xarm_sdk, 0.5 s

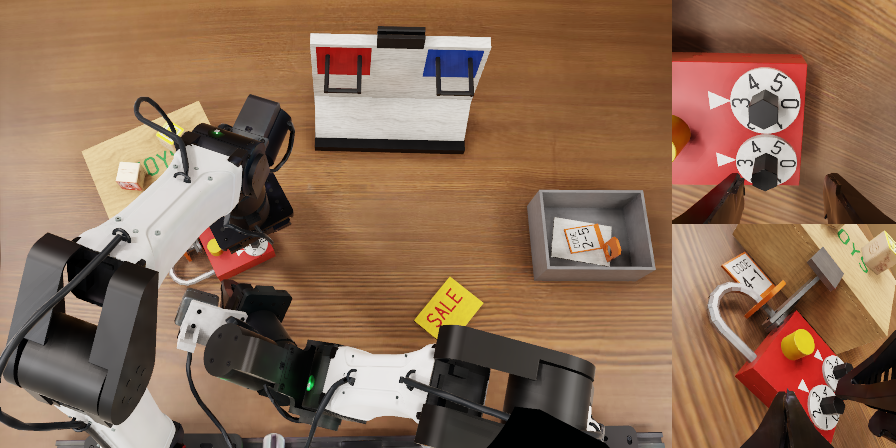R 218 169 78, 73 47 -50, 68 -41 61, 0. L 301 136 67, 3 -1 -100, 46 -89 2, 36. Camera 12 24 910, 33 0 -94, -2 -100 -1
right.set_servo_cartesian([218.3, 168.5, 78.1, 129.2, -38.2, 96.0])
right.set_gripper_position(0)
left.set_servo_cartesian([300.7, 136.2, 66.5, 178.7, -1.5, 27.1])
left.set_gripper_position(334)

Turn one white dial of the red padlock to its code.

right.set_servo_cartesian([218.1, 168.6, 77.9, 129.2, -38.1, 96.1])
left.set_servo_cartesian([292.5, 139.8, 52.0, 179.8, -0.4, 26.1])
left.set_gripper_position(340)
